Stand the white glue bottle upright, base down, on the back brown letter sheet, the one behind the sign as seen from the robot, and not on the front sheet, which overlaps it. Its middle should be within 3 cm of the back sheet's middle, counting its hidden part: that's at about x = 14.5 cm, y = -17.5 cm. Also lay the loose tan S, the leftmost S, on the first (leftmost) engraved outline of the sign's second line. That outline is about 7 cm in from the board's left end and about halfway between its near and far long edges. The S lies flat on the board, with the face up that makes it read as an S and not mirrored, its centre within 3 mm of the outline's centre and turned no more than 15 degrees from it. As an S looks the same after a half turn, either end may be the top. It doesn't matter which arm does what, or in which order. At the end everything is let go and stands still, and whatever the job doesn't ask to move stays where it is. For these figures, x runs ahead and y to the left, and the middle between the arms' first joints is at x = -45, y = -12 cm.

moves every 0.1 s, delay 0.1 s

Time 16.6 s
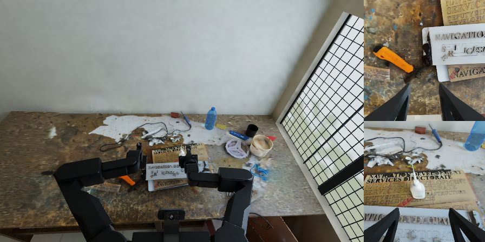C545 R517742405490555583599499512069e588708353 L447736380495598521600504502039e388676337

R505488503 L511534511487495497493
R505488503 L512530513488495498500e520511517
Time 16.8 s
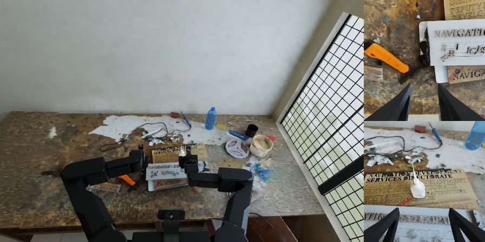C545 R517742405490555583599499512069e588708353 L449743382497599512600503504034e391680340

R505488503 L512531513491496498495e521510516
R505489503 L510532516494497500495
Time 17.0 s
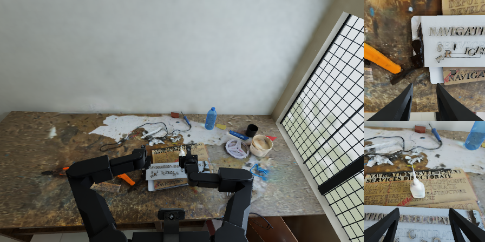C545 R517742405490555583599499512069e589708353 L452749384500600505600500507031e394682343

R502491502 L509535510492497500500
R501492502 L506525506495498500500
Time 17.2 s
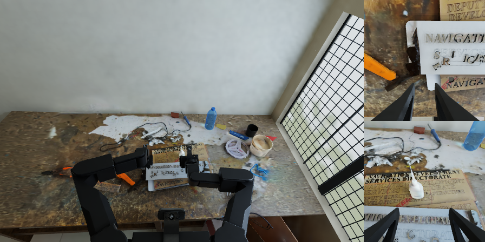C545 R518742405490555583599500512069e589708353 L454754387501600501600499508027e397685346

R500493501e501503499 L505519505
R500494501e501504498 L505518506
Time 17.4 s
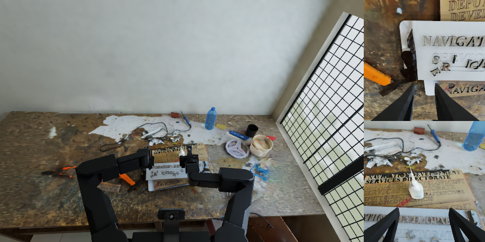C545 R518741405490555583599499512069e589708353 L455758388501600498600500509027e400688347

R500498501 L508520504
R500505498 L508517503
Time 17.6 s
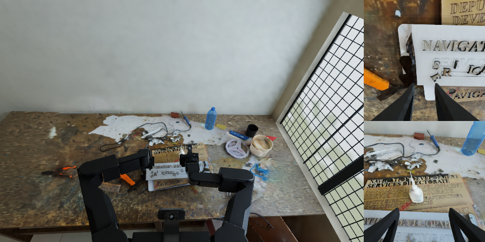C545 R518738406490552585599500512069e590708353 L455762389501600498600500509027e401690348

R501503499 L505513504
R501502500 L504511504
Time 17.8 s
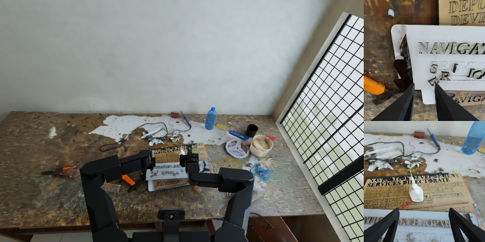C545 R518739406490553585599500512069e590708353 L456764389501600497600500509027e402691349

R501502500 L504510503
R501502500 L505510502
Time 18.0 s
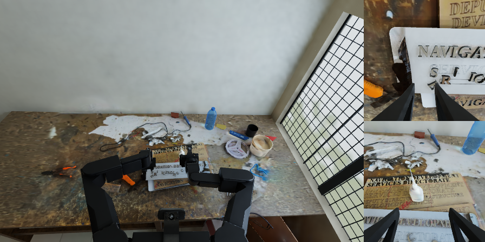C545 R518739406490553584599500512069e590708353 L456766390501600497600500510027e403692349

R501502500 L504510502
R501502500 L504511502
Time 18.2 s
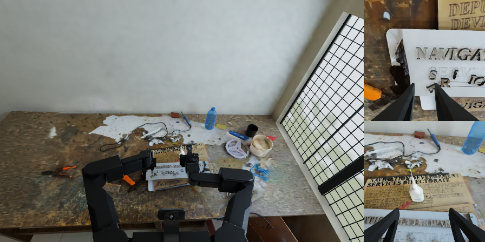C545 R518739406490553584599500512069e590708353 L457767390501600497600500509027e403693350

Re501507498 L504508502
Re501507498 L503505500
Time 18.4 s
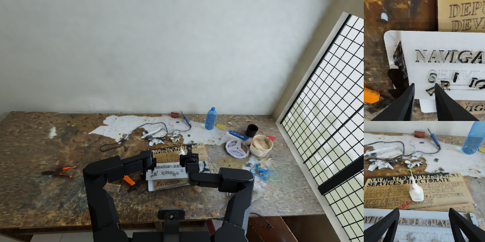C545 R518739406490553584599500512069e590709353 L457768391500600497600500510027e404694350

L503503500
L502503500
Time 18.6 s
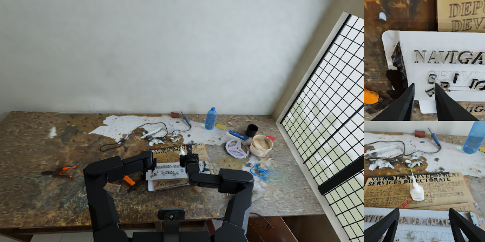C545 R518739405490553584599500512069e590710352 L457769391500600497600500510027e404694350

L502503500
L502503500
L502503501
L502503500
L502502500
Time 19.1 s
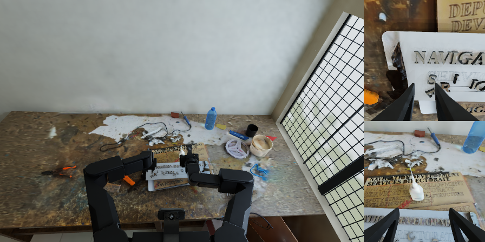C545 R518739406490553584599500512069e590710352 L457769391500600497600500510027e404694350

L502502500
L502502500
L502502500
L502502500
L502502500
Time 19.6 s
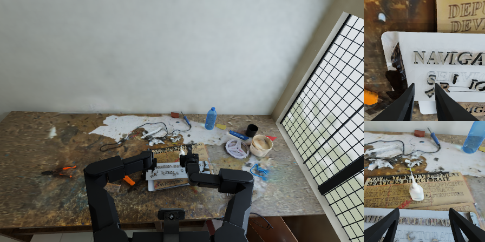C545 R518739406490553584599500512069e590710352 L458769391500600497600500509027e404695350

hold
hold
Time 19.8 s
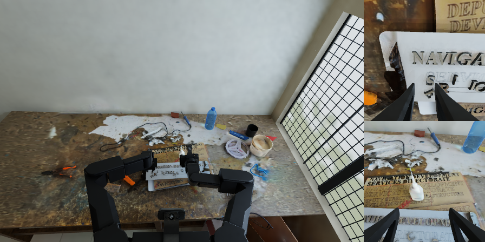C545 R518739406490553584599500512069e590710352 L458769391500600497600500509027e405695350

hold
L503502499
L505504499
L506505499
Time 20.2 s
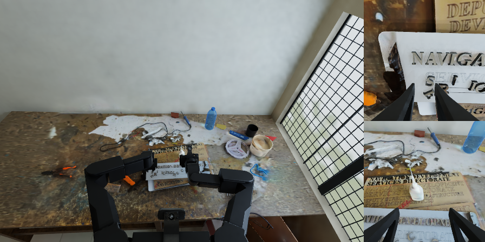C545 R518739406490553584599500512069e590710352 L459770391500600497600500509027e405695351

L504505500
L501505501
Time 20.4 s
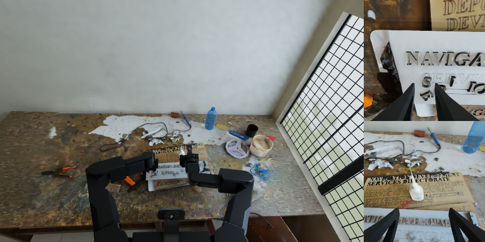C545 R518739406490553584599500512069e590710352 L460771391500600497600500509027e406696351

L500505501
L501504501
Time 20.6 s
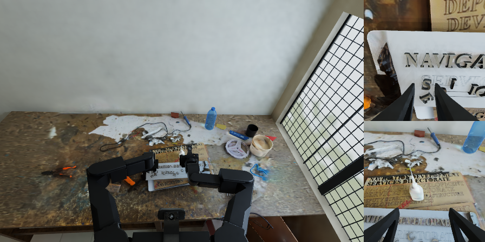C545 R518739406490553584599500512069e590710352 L460773391500600497600500509027e406697351

L501502501500500500495
L501501500500500500495
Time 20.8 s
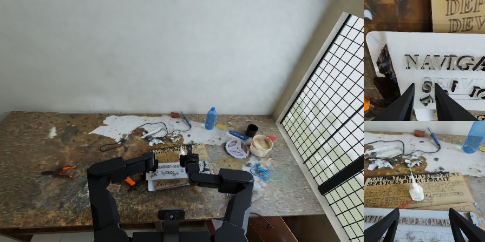C545 R518739406490553584599500512069e590710352 L460773391500600497600500509026e406697351

L500499501500500500492
L500499500500500500492
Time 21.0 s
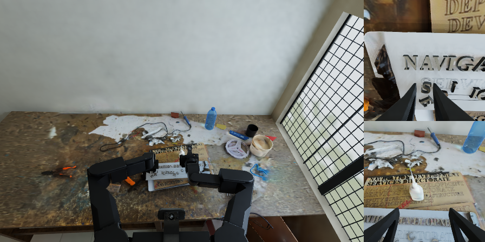C545 R518739406490553584599500512069e590710352 L460773391500600497600500509021e407698351

L500499501500500500492
L501499501500500500493
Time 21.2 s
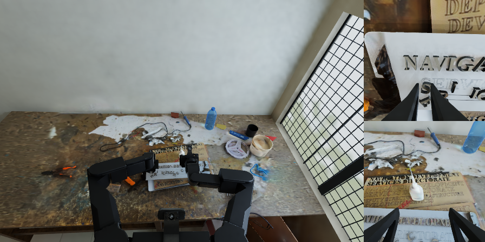C545 R518739406490553584599500512069e590710352 L460773391500600497600500509014e407698351

L500499501500500500495
L500499500500500500495
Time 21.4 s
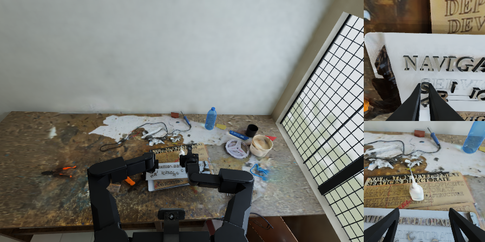C545 R518739406490553584599500512069e590710352 L460773391500600497600500509010e407698351

L500499500500500500495
L501499500500500500495
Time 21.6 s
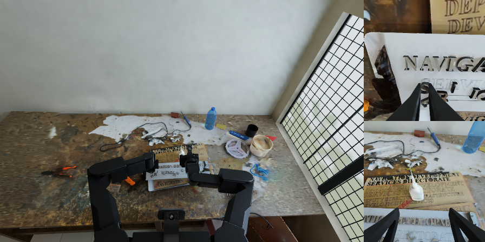C545 R518739406490553584599500512069e590710352 L460773391500600497600500509010e407698351

L500499500500500500506
hold
